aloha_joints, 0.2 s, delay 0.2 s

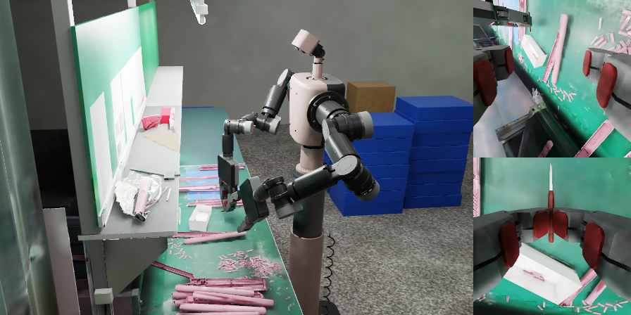R joints -58 121 -150 55 14 -97 46, 363 -97 53, 0 -1 -100, -31 95 0, 9. L joints -80 -14 121 -105 52 -39 5, 356 239 201, 20 -75 -64, -16 62 -77, 106. Camera 533 1834 1027, -10 -93 -34, -99 11 0
[-1.401, -0.246, 2.113, -1.827, 0.908, -0.684, 0.086, 1.00, -1.015, 2.119, -2.626, 0.961, 0.242, -1.690, 0.805, 0.09]

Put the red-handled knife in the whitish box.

[-1.401, -0.246, 2.113, -1.827, 0.908, -0.684, 0.086, 1.00, -1.009, 2.119, -2.627, 0.967, 0.244, -1.690, 0.795, 0.09]
